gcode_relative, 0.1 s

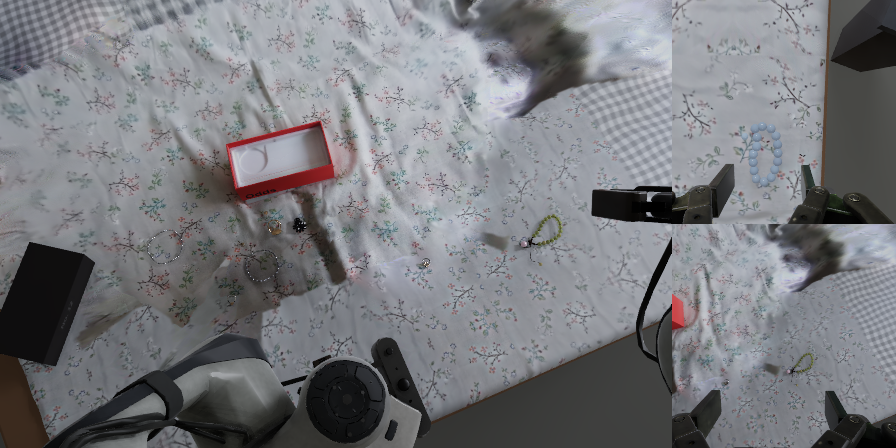R 344 -358 370, 47 2 -88, -1 -100 -2, 87. L 144 -27 76, 0 0 -100, -94 -34 0, 59. Camera 114 -20 912, 36 -1 -93, -3 -100 0

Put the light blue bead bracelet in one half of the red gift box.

T1 G91 G1 X0.0 Y0.0 Z0.0 A0.0 B0.0 C0.0 S87.8
T2 G91 G1 X1.0 Y1.7 Z-4.2 A0.0 B0.0 C0.0 S58.2
